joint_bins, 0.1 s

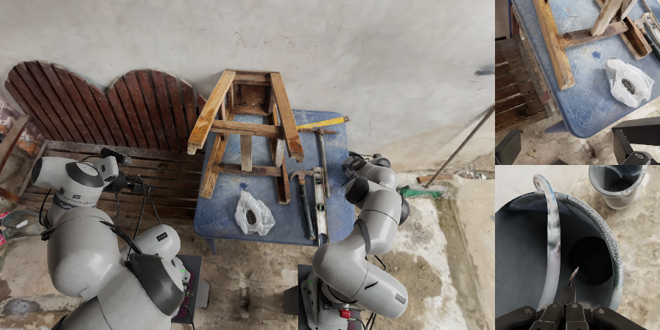R joints -27 95 3 -57 18 170 15, 654 -620 -169, 32 -6 -95, -83 -50 -25, 2. L joints 41 -43 1 -169 -35 113 81, 274 380 360, 28 -49 -83, -42 -83 35, 88. Camera -90 3 1292, 45 2 -89, 8 -100 2

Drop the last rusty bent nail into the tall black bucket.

128 128 128 128 128 128 128 0 128 128 128 128 128 128 128 255
